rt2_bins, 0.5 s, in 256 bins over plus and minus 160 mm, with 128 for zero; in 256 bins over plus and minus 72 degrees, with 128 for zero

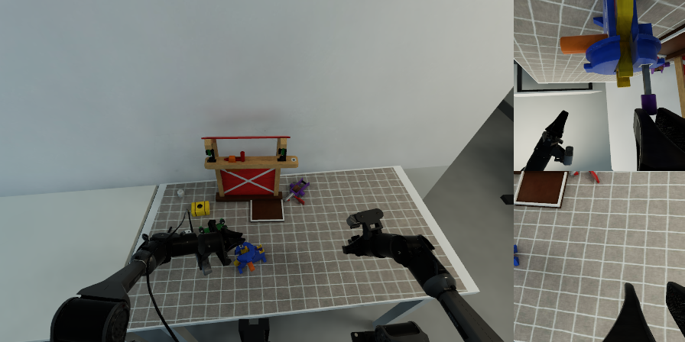R 243 -271 167, 52 8 -85, 17 -99 1, 26. L 284 77 148, 32 -82 -47, 94 35 2, 11. Camera -101 43 889, 67 -4 -75, -6 -100 0

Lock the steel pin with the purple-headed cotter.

0 128 128 128 128 128 128 191 128 128 118 128 128 128 234
